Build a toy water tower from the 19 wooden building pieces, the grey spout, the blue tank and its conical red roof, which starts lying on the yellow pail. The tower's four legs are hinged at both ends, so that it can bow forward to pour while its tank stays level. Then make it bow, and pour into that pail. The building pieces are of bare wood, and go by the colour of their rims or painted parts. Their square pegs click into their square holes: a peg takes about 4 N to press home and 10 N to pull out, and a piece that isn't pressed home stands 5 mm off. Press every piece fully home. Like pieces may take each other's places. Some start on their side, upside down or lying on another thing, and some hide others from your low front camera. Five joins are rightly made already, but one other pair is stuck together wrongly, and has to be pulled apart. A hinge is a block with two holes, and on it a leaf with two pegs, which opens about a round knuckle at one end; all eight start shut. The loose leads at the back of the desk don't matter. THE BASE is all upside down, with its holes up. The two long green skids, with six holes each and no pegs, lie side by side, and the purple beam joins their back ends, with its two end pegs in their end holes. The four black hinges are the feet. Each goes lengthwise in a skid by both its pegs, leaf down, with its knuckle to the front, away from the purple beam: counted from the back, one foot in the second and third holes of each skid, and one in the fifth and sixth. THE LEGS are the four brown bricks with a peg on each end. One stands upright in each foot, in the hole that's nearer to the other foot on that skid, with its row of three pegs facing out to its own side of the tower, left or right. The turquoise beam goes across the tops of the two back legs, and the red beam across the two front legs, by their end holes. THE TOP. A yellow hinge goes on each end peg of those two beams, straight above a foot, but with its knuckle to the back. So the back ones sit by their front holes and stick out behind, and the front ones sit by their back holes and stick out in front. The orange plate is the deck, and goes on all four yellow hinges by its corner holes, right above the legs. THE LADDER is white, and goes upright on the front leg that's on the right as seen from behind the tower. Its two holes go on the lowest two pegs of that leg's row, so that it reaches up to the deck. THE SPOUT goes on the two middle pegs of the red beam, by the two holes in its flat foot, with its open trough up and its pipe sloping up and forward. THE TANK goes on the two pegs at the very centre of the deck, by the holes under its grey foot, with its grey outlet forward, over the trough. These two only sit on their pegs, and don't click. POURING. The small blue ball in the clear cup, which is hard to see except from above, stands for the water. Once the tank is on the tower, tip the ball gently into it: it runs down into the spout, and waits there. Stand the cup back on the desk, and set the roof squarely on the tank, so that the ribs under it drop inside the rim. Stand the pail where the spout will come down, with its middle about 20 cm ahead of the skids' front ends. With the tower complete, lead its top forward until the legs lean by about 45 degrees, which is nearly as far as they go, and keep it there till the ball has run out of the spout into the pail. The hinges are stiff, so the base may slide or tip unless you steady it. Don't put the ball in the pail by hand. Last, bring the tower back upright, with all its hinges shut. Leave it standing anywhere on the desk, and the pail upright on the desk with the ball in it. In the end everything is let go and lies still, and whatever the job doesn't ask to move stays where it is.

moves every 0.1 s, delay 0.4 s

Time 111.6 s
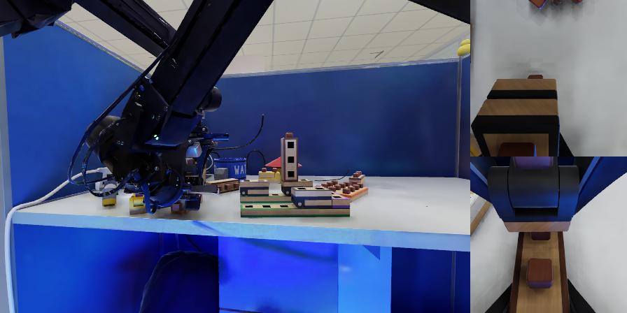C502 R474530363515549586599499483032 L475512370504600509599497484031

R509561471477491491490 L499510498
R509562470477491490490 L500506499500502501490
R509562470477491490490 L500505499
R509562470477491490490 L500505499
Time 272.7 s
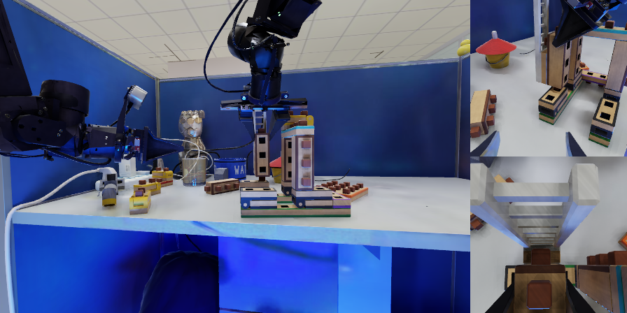C502 R513497372501580560600499500031 L471501357588508548548499412045

R501505497 L503500493501504500500
R500505499497499501490 L503499493501504500500
R497505498497498501490 L502499493501504500500
R495505498 L502500493500504500500
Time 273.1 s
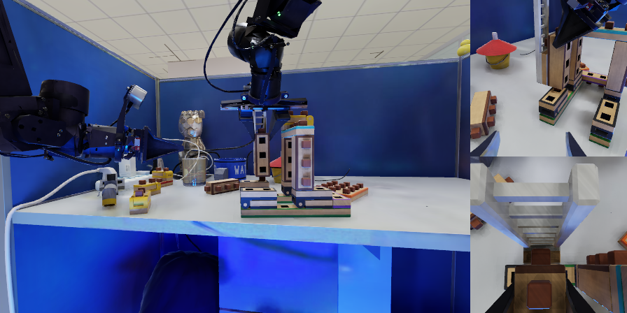C502 R513497372501580560600499500031 L471501357588508548548499412045

R495505496 L502500493500504500500
R496505494 L503500493500504499500
R498505496498496500490 L503499493501504499500
R500506497498493500490 L502499493501504500500
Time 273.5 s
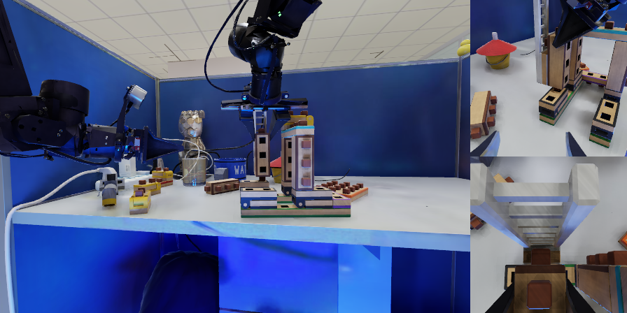C502 R513497372501580560600499500031 L471501357588508548548500412045

R499506497498500501490 L502500493500504500500
R497505496497508501490 L503500493500504500500
R498506496497505501490 L503499493501504500500
R501506497498498500490 L502499493501504500500
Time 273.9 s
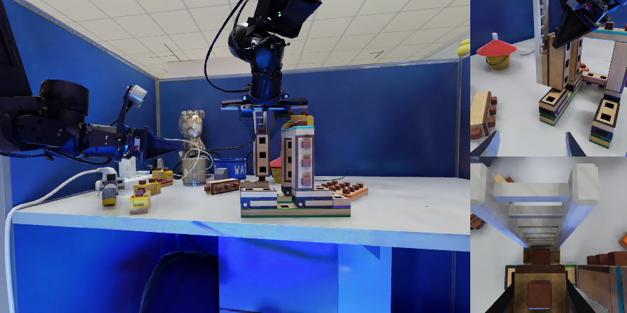C502 R513497372500580560600499502031 L471501357588507548548500412045

R500506498498496501490 L502499493501504500500
R498506498498497501490 L503499493501504500500
R498505498 L503500493500504499500
R498506497 L502500493500504499500
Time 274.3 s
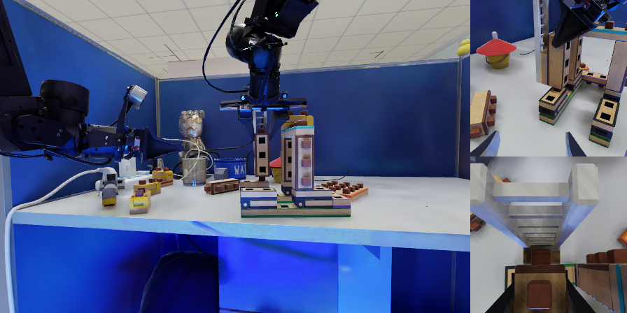C502 R513497372502580560600499497031 L471501357588508548548499412045

R498506497 L502499493501504500500
R498506497 L503500493501504500500
R498506498 L503500493500504500500
R498506497 L502500493500504500500
